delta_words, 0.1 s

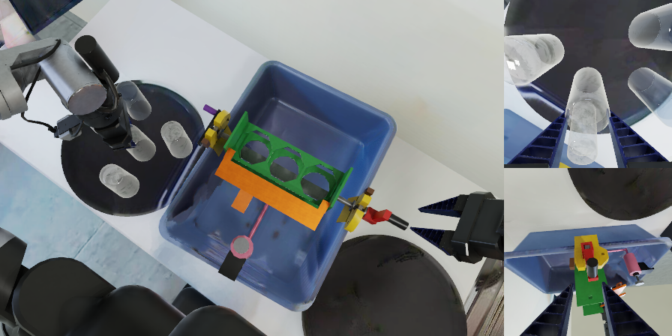R 310 665 89, -46 86 20, -51 -7 -86, 39. L -287 802 309, 0 100 0, -27 0 96, 52. Camera 935, 0 96 27, 100 0 0

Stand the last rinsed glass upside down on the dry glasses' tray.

R right 0 open 1 L down 2 tipaway 0 close 40
